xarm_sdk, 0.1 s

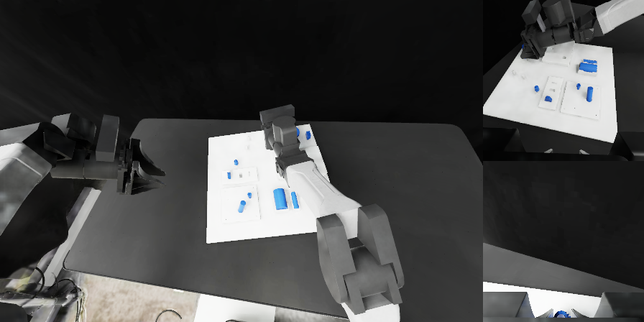R 663 -10 34, 89 32 -32, 34 -94 0, 19. L 389 243 177, 30 -78 -56, -93 -37 2, 31. Camera 188 -39 598, 53 17 -83, 13 -98 -12
right.set_servo_cartesian([662.9, -9.8, 33.9, -179.2, -71.5, 19.0])
right.set_gripper_position(214)
left.set_servo_cartesian([389.0, 243.2, 176.7, 177.8, -56.2, -66.2])
left.set_gripper_position(360)

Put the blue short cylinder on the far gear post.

right.set_servo_cartesian([662.3, -9.9, 21.9, -179.3, -71.1, 19.2])
right.set_gripper_position(0)
left.set_servo_cartesian([389.0, 243.2, 176.5, 177.5, -56.2, -66.0])
left.set_gripper_position(368)
